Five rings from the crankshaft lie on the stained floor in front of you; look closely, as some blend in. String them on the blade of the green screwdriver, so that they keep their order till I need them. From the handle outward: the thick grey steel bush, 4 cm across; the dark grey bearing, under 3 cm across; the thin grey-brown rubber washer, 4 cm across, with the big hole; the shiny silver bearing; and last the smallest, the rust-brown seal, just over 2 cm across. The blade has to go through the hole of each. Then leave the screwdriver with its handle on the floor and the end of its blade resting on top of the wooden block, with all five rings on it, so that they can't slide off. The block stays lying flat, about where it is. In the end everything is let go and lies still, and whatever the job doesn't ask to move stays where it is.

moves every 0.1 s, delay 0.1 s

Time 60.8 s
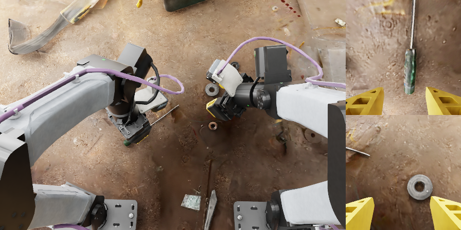C568 R519660325441572535552501586060 L467658302497600497565500424042

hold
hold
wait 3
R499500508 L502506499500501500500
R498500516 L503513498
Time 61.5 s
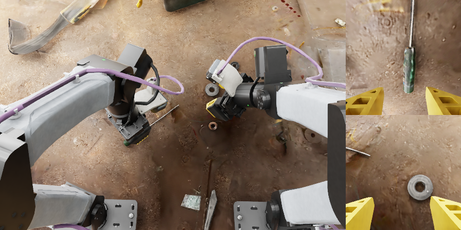C568 R519661325441572535552501586060 L467658301496600496565499424042

R497499523 L504519498500503500500
R495494529 L505521502502503499500
R495491526503500500500 L506519507504502498500
R496492521 L506516510505501498500
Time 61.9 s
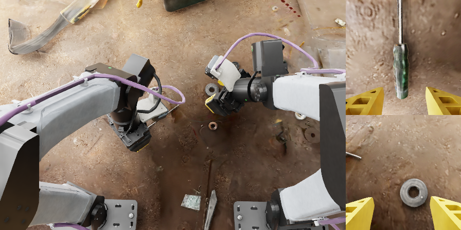C568 R519662329441573534552502586060 L466664297494599492563497422042

R497493514 L506512512505500498500
R498494510 L506510512505500498500
R498495507 L505506511505500498500
R498495507 L505504510504500498500
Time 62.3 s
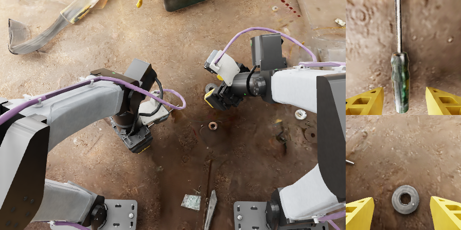C568 R518662332441573534552502586060 L467667298495600493562497422042

R498495507 L504502509504500498500
R498494507 L504502508503500498500
R498495505 L504501508503500498500
R499498502 L504501507503500499500
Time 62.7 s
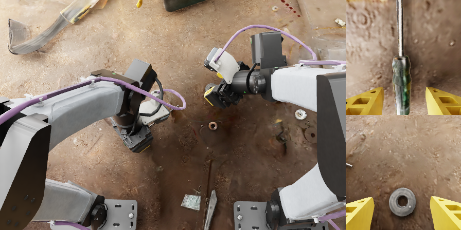C568 R518661333441572536552500586060 L467668298495600494562498422042

L503501506
L502501505
L502500503
hold
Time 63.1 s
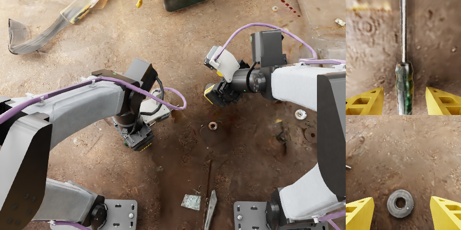C568 R518660334440572536552500586060 L468668300496600496562499422042

hold
hold
hold
hold
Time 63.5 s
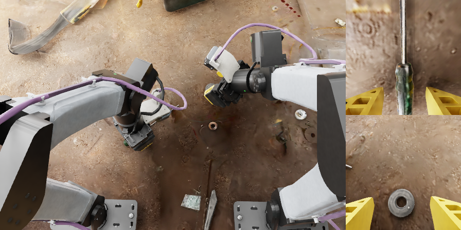C568 R518661334441572535552501585060 L468668300496600496562499422042

R500506500
R499512499
R499516499
R499518499
R499516499
R500516497
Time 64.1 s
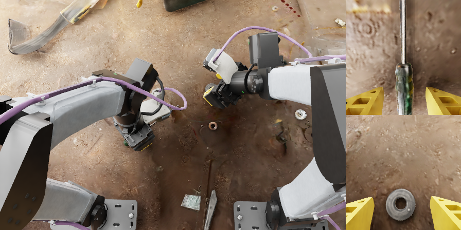C568 R518664334441573534552502585060 L468668300496600496562499421042

R500514496
R500512496
R500509496
R500507495
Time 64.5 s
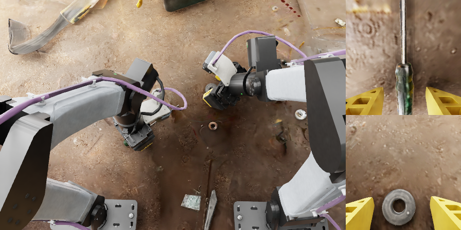C568 R518667334441573535552502585060 L468668300496600496562499421042

R501506494
R501506493
R501505494
R500503498
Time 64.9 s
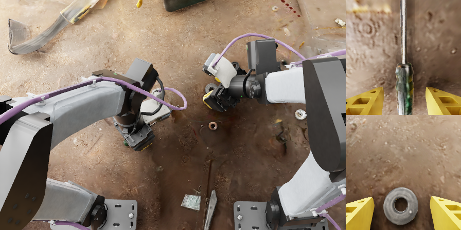C568 R518668334441573535552501585060 L468668300496600496562499422042

hold
hold
hold
hold
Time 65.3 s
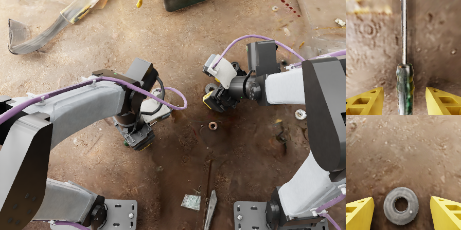C568 R518668334441572536552500585060 L468668300496600496562499422042

hold
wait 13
R500502499500500500470 L499500500500500500460
R500502499500500500470 L499500500500500500460
R500502498499500500484 L499500500500500500481
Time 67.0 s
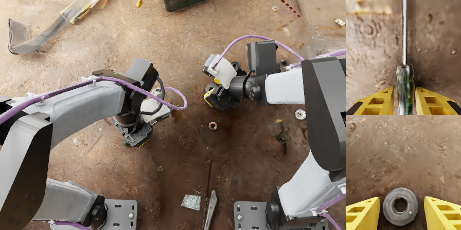C568 R518668334441572536552500585042 L468668300496600496562499422018

R501502498499500500493 L499500500500500500484
R501502498499500500493 L499500500500500500484
R500502498499500500493 L500500500500500500484
R500499498 L500488501503502496490
R501495498 L501475502506503492490
R500488498 L503462508511505485490
R500482497 L505456513515507480490
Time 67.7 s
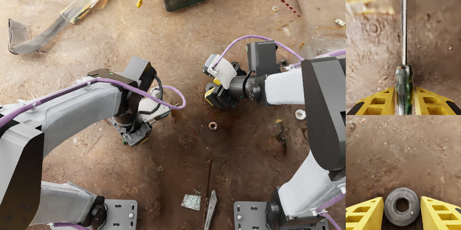C568 R518668334441572537552500585038 L467664301499600500562501421017

R498472497 L509463515516510476490
R497462498 L512471516516513474490
R494453501504500502490 L515478517517514473490
R492444507509501504490 L517482519519515472490
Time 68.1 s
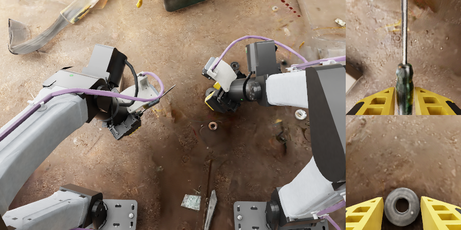C568 R518667329442575531552505585038 L467653306518597515559502419017

R489440509511501505490 L520485523521516471490
R487440509512501506490 L522483528524516470490
R486441507512501506490 L522483532526516470490
R486442506512501506490 L523483534527516470490
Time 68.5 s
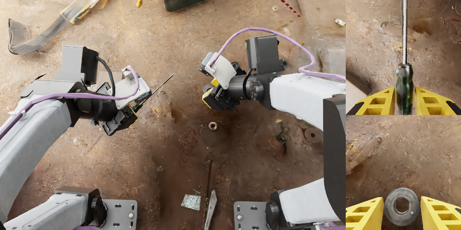C568 R515657327440573533552504586038 L468650311542587526553500415017

R486441505512501506490 L522485534528516470490
R486441504512501506490 L521487534529515470490
R487440504512501506490 L520487533530515469490
R487439505512502507490 L519486534531514469490
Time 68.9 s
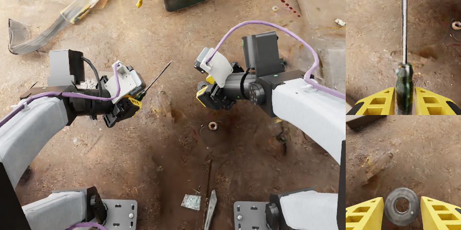C568 R511648324437569535551502586038 L472651319564569535547501412017

R487437506513502507490 L517484533532514471490
R487437506513502507490 L515482530532513472490
R487437506513502507490 L513480526530512475490
R488438506513502507490 L511479521528511477490
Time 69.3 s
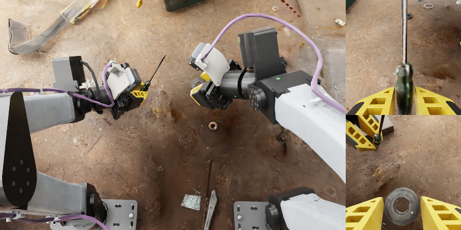C568 R507639322435566538551501586038 L475654328580544540542506409017

R488439505514502507490 L509478515525510480490
R489439504514502507490 L507478511523509482490
R489440504514502507490 L505478506520508486490
R490439505514502507490 L504479502517508489490
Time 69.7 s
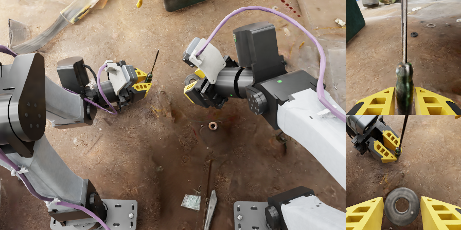C568 R503632320434563540551500586038 L477654335588523542540512409017

R491440505514502507490 L503479497514507493490
R491441505514502507490 L502483495511506495490
R491442504514502507490 L501486494509505497490
R491442504514502507490 L501491493507504498490
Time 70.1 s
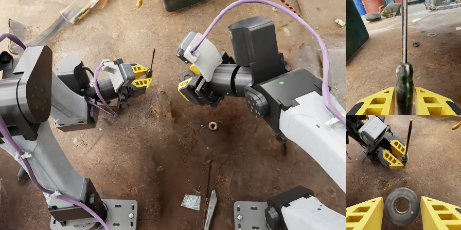C568 R501625319433561541551498586038 L478651336590514541538518409017

R491443506514502507490 L501493492505504498490
R490444507514502507490 L501494492505504498490
R489447508513502507490 L501496492504503498490
R488450509513502507490 L501498494503502499490
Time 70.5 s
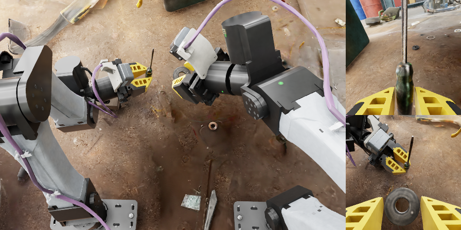C568 R498621319432560543551497586038 L478649336591512540537520409017

R488454511512502507490 L500498497
R488457513512502507490 L500498500
R489460515511502506490
R489462516511502506490
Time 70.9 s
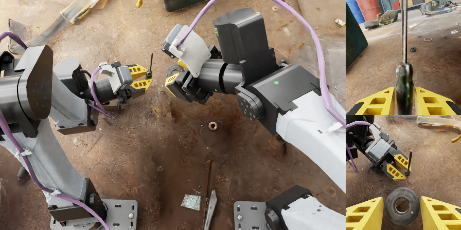C568 R495618318432559543551497586038 L478649334592510538535522409017

R490461516512502507490
R491461516513502507490
R491459516513502508490
R491459516513502508490
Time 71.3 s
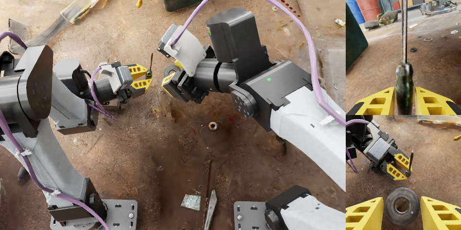C568 R493620319433561542551498586038 L478649334592510538535522409017

R492458516514502508490
R493457515514502508490
R493456515514501508490
R494457514514501508490
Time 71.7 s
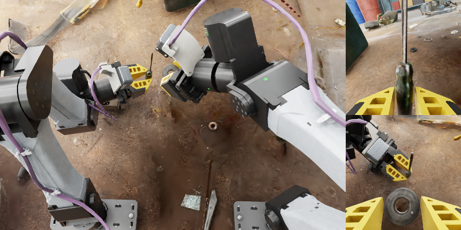C568 R493620319433561543552498585038 L478649334592510538535522409017

R494457514514501508490
R495461512512501507490
R497470508509501506490
R499481504506501504490
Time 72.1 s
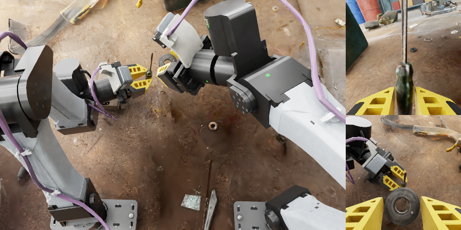C568 R491613323431554547552493585038 L478649334592510538535522409017

R501490501504501502490
R501495500
R501499499
R501502499
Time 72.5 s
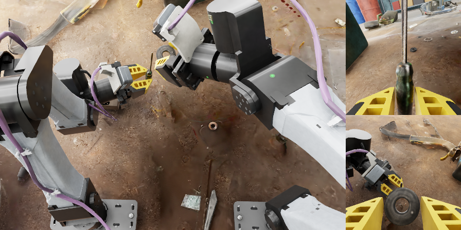C568 R491609324430550550553490584038 L478649334592510538535522409017

R501503499
R500503498
R500503499
R501503499
R500503498
R500503498
R500503498
R500503499
R501503499
R501503499
R501503499
R501503499
R501503499
R494503503
R487502508
R482502511
R480500516
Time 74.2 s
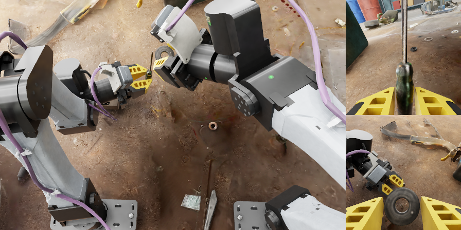C568 R489610323430551550553491584038 L478649335592510539536521409017

R483495517
R485490517503501502490
R489489514503501503490
R491490512503501502490
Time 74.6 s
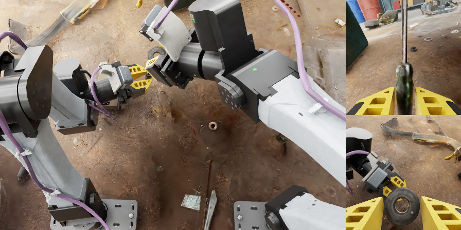C568 R486611325430553548553492585038 L478649335592510539536521409017

R493492511503501502490
R493492510503500502490
R494492510
R494493510
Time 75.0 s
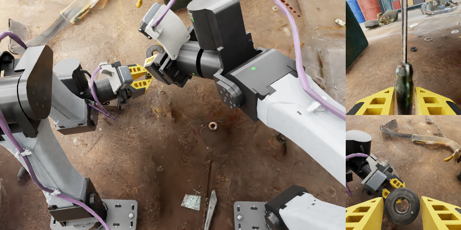C568 R485611326430552549553491584038 L478649335592510539536521409017

R495494508
R497496505
R498497502
hold
